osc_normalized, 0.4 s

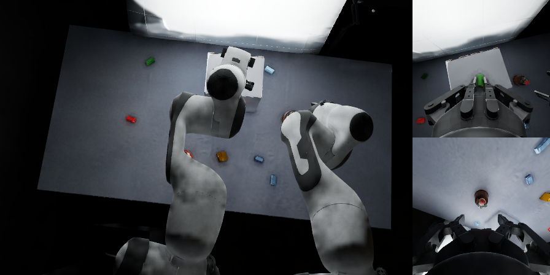R 738 -203 136, 35 24 -91, -57 82 0, 85. L 801 25 205, 41 -11 -91, -25 -97 0, 16. Camera 366 62 1308, 21 3 -98, 11 -99 0

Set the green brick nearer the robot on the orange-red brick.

[0.000, 0.000, 0.000, 0.000, 0.000, 0.000, -0.99, 0.010, -0.003, 0.008, -0.004, -0.007, 0.001, 0.02]
